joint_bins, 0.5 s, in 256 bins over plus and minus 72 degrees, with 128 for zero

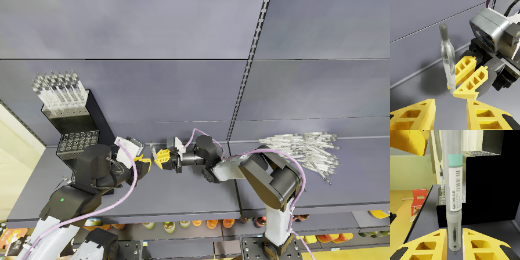R joints 41 112 51 59 -51 0, 272 123 180, -2 100 -2, 100 2 -2, 9. L joints -20 40 44 -34 13 7, 232 156 251, 71 -50 -49, -57 -82 1, 24. Camera -86 13 805, 62 -4 -78, -3 -100 3

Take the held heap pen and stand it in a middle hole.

128 128 128 128 128 128 0 128 128 128 128 128 128 67
